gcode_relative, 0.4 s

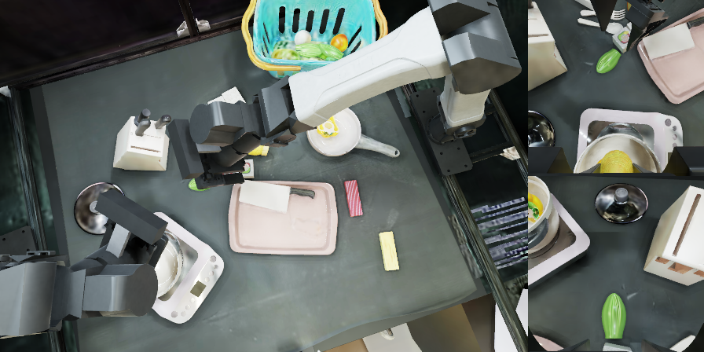R 73 33 56, 2 66 -75, 100 -2 0, 57. L -50 190 121, 32 -37 -87, -77 -64 -1, 32. Camera -116 -4 723, 21 -8 -97, -34 -94 0

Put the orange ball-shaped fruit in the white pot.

T1 G91 G1 X-1.2 Y13.3 Z-20.2 A-0.2 B0.2 C-0.4 S56.6
T2 G91 G1 X-0.5 Y-1.4 Z-23.4 A-0.1 B0.1 C0.0 S20.6
